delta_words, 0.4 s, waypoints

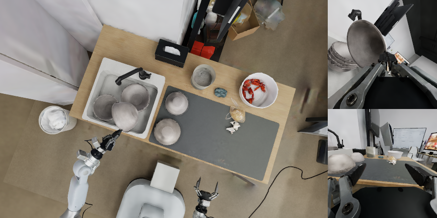R 276 1192 -320, 27 -3 96, 96 -5 -27, 101. L -219 1032 -28, 71 -14 69, 44 -67 -60, 7. Camera 1324, 1 100 8, 100 -1 0

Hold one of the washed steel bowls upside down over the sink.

L left 25 down 7 away 20 tipnear 11 cw 12 tipright 32 close 7
